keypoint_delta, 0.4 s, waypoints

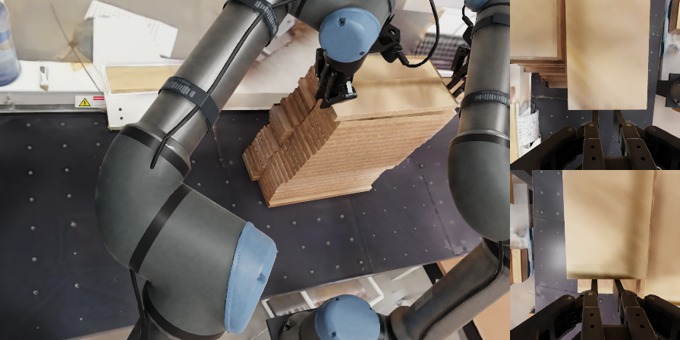R 712 575 774, -5 100 -2, -36 0 93, 20. L 344 579 634, 15 99 5, 36 0 -93, 20. Camera 1007, 26 78 57, 95 -32 0

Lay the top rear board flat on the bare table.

R403465484500500503497500492 L424463447504500502492500507
